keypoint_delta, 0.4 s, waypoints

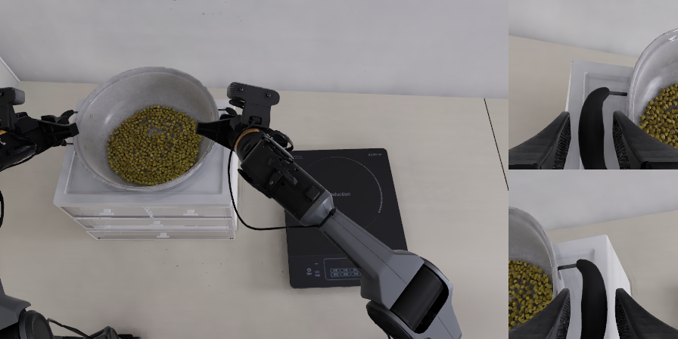R -35 622 403, -24 64 73, 94 33 2, 33. L -372 615 397, 11 66 74, 98 -19 2, 31. Camera 935, 0 90 44, 100 0 0

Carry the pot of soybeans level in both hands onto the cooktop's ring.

R498509506500507493491505493 L501515507506507492497509492
